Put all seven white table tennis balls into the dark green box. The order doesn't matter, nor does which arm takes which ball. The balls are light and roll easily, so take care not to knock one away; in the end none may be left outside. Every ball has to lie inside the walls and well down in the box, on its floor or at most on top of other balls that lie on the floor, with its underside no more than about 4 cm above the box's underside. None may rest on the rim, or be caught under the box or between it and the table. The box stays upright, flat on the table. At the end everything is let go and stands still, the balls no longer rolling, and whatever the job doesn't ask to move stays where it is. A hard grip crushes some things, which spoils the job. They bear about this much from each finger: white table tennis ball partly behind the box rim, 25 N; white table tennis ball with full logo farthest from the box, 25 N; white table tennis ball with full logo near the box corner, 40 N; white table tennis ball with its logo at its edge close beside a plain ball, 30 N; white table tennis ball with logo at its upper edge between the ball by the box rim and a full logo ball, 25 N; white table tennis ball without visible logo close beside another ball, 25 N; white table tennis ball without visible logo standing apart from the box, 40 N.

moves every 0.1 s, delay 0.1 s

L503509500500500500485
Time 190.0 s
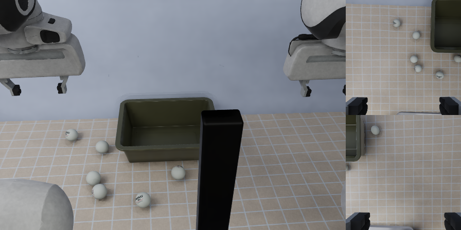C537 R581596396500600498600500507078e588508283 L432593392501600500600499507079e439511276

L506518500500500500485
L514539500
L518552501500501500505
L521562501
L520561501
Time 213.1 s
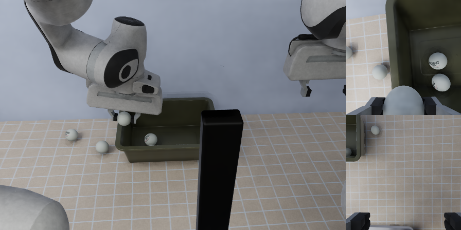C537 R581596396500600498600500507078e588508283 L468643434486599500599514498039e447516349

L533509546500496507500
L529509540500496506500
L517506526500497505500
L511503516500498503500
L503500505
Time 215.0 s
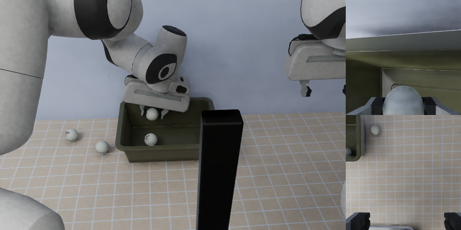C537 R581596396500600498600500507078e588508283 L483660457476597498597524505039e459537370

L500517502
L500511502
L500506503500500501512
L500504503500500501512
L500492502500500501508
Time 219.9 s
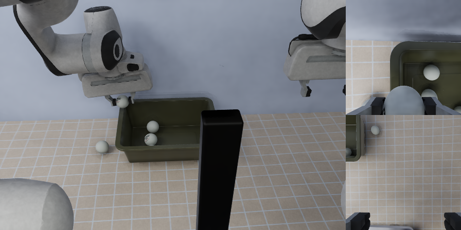C537 R581596396500600498600500507078e588508283 L466643454513599501599487505039e439523361

L566499506499500495500
L566501507499500494500
L557506506499500495500
L548510505500500495500
L528511504500500497500
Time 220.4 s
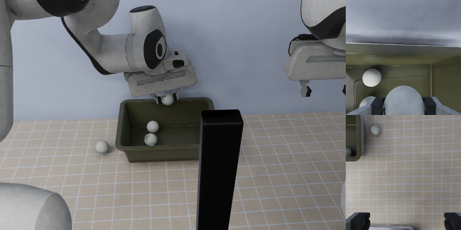C537 R581596396500600498600500507078e588508283 L499644457522598501597478505039e448529367

L515511503500499497500
L503505502
hold
L501498499
hold
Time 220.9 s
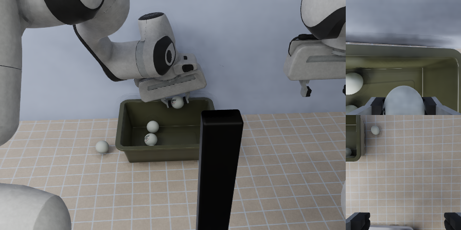C537 R581596396500600498600500507078e588508283 L504648459525597501597475506039e450533370

hold
hold
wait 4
L502507500
L504514501
L508530502
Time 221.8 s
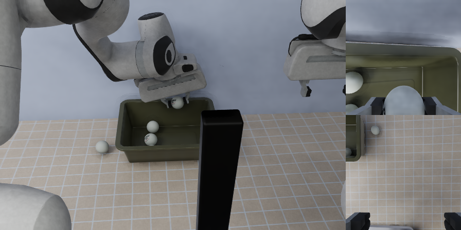C537 R581596396500600498600500507078e588508283 L505648458525597501597475506039e450534370

L510541503
L507541503
L503532503
L500518504
L500512503
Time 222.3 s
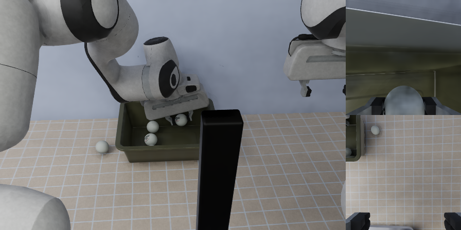C537 R581596396500600498600500507078e588508283 L507665458526597501596474506039e453544377

L501507502501501501512
L500504502501501501512
L500490502500499501507
L500478502
L483462494497485503500
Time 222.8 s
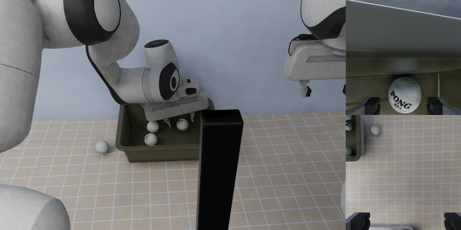C537 R581596396500600498600500507078e588508283 L507665459525597501597475506051e453543376

L466455487494472505500
L449461480493468507513
L447469479493467506513
L444481479494467506508
L442485478495467506500
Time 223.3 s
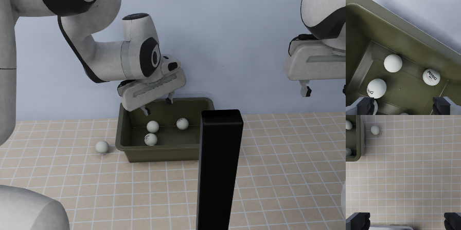C537 R581596396500600498600500507078e588508283 L487646451517599500582486556064e450525362

L441490478496466507500
L442495478497465507500
L443509479498465507500
L445519480499465507500
L459533486499472506500
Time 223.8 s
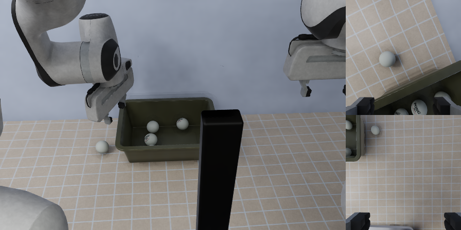C537 R581596396500600498600500507078e588508283 L456645438506600500531498595064e446517352

L474540492500479505500
L491535500501488503500
L498523502501495502500
L501506503
L500501503
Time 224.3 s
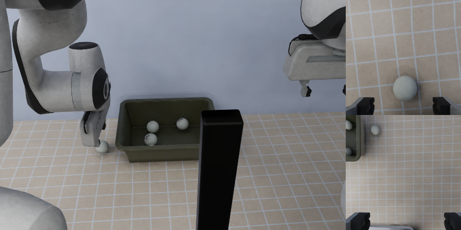C537 R581596396500600498600500507078e588508283 L446660434500600500504500600064e447522359

hold
hold
hold
hold
hold
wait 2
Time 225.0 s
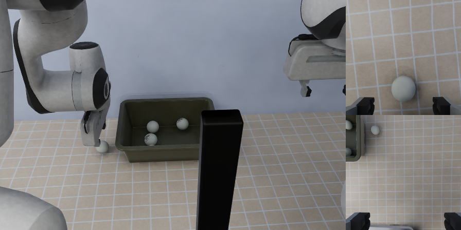C537 R581596396500600498600500507078e588508283 L446660435500600500504500600064e447523360

hold
L500508500
L500516500
L501526501
L501530501
L501522501
L500514501
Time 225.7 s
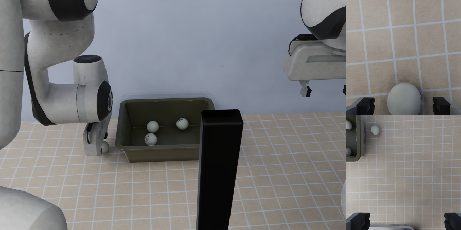C537 R581596396500600498600500507078e588508283 L446670434499600499504501600064e448528365

L501503502501500499475
L500502501500500499475
L500501500500500500490
hold
L501492500
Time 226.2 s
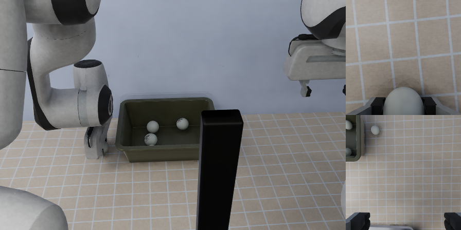C537 R581596396500600498600500507078e588508283 L446672435500600500504500600040e448529367

L501484500
L500462499
L499447498
L509441498500510498500
L520445499500521496500
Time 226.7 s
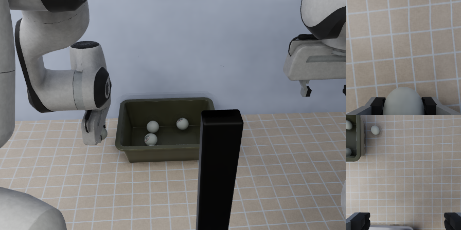C537 R581596396500600498600500507078e588508283 L447656436500600500507500600040e448522358

L537463501501529495500
L547476502501533494500
L555490504502534494500
L555495505503534493500
L553500506504533494500
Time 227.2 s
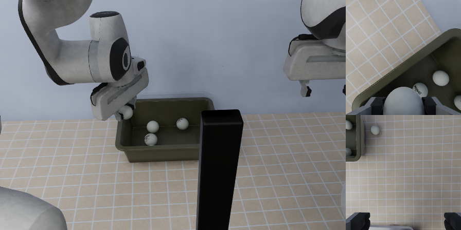C537 R581596396500600498600500507078e588508283 L470641437510600501560494580040e447516349

L554503506504533494500
L555507507505533493500
L554509507506533493500
L543511506506529494500
L535511505506526495500
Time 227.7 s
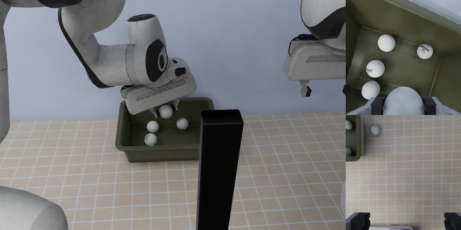C537 R581596396500600498600500507078e588508283 L498644441520598501594480529040e452521356

L518509504505518496500
L508507503503510497500
L501503501501505499500
hold
hold
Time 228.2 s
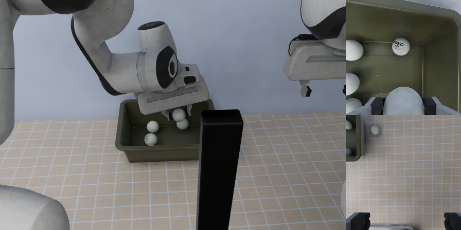C537 R581596396500600498600500507078e588508283 L505647443525597501597475505040e452525362

hold
hold
L502506500
L504513500
L507529501
L509540502
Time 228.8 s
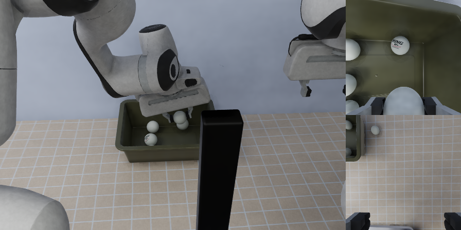C537 R581596396500600498600500507078e588508283 L506651442525597500597475505040e453528364

L506539502
L503531502
L500516502
L499510502
L500505501501500500511
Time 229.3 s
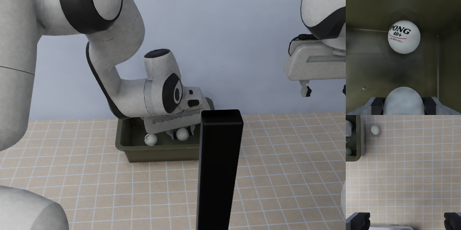C537 R581596396500600498600500507078e588508283 L508667443525597500597475505040e456537371

L500502501501500500511
R498505505502496503485 L500490500501500500508
R495510510504491506485 L499480500
R488526524507485510500 L482463495500500502500
R483537534510481512508 L466455489499499504500
